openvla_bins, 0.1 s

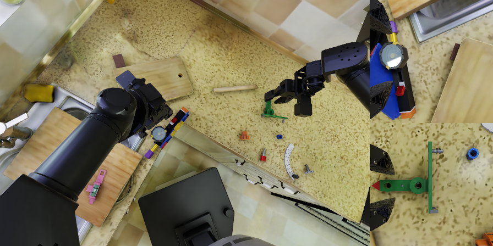R 398 -101 869, -15 23 96, -98 -16 -11, 44. L -106 14 697, -6 29 96, 75 -62 23, 82. Camera 799, 14 -19 -97

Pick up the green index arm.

128 128 129 128 128 128 122 128 128 128 128 128 128 230
